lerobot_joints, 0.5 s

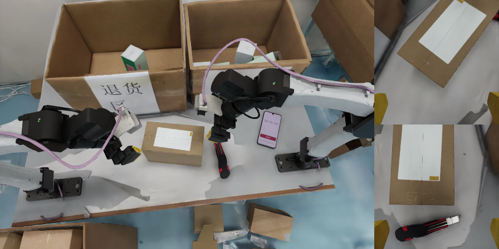R joints 72 87 86 -57 -5 -6, 105 -118 226, 8 52 -85, 98 -18 -2, 93. L joints -83 80 80 -56 -11 -14, 73 134 239, 25 -53 -81, -91 -42 -1, 92. Camera -205 -24 865, 44 -3 -90, -11 -99 -2
{"right_j1.pos": 71.8, "right_j2.pos": 87.1, "right_j3.pos": 85.5, "right_j4.pos": -57.1, "right_j5.pos": -5.0, "right_j6.pos": -6.1, "right_grip.pos": 99, "left_j1.pos": -82.8, "left_j2.pos": 79.6, "left_j3.pos": 80.0, "left_j4.pos": -55.6, "left_j5.pos": -10.6, "left_j6.pos": -14.2, "left_grip.pos": 98}

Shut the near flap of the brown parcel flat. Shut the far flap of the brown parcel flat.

{"right_j1.pos": 71.1, "right_j2.pos": 80.6, "right_j3.pos": 86.7, "right_j4.pos": -59.5, "right_j5.pos": -5.4, "right_j6.pos": -6.9, "right_grip.pos": 100, "left_j1.pos": -84.1, "left_j2.pos": 74.0, "left_j3.pos": 80.9, "left_j4.pos": -60.0, "left_j5.pos": -12.4, "left_j6.pos": -15.7, "left_grip.pos": 100}
